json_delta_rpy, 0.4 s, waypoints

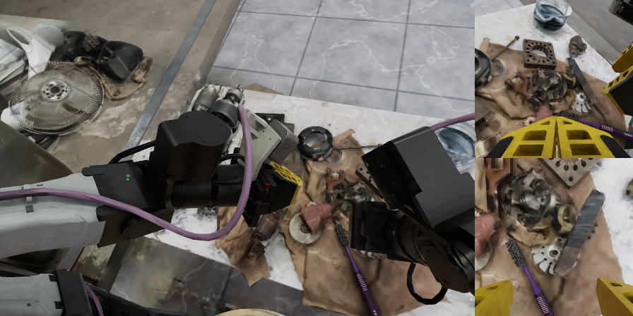R 262 -118 100, 32 8 -94, 17 -98 -3, 60. L 278 24 142, 46 -73 -51, -66 -66 35, 0. Camera 95 -23 561, 42 30 -86, 33 -93 -16

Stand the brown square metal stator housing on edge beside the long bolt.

{"right": {"position": {"x": 79.5, "y": -1.0, "z": 6.7}, "rotation": {"roll": -1.3, "pitch": 4.7, "yaw": -25.6}, "grip": 0.79}}
